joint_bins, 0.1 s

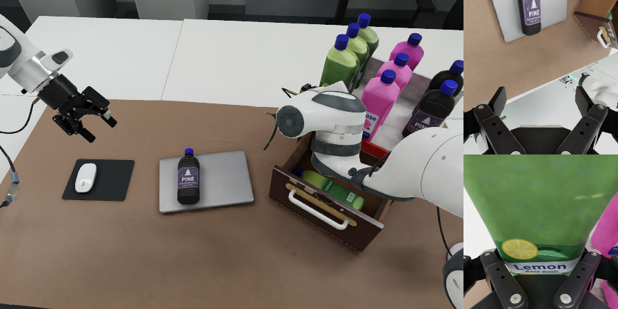R joints 5 12 19 -105 -82 129 105, 726 -242 276, 77 -45 -44, -50 -87 1, 81. L joints 32 -1 -23 -100 -35 78 11, 488 359 323, -21 -61 -76, 8 -79 61, 88. Camera -4 -7 924, 60 6 -80, 8 -100 -1

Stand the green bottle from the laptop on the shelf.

128 129 128 129 127 129 128 181 128 127 128 128 129 128 129 255
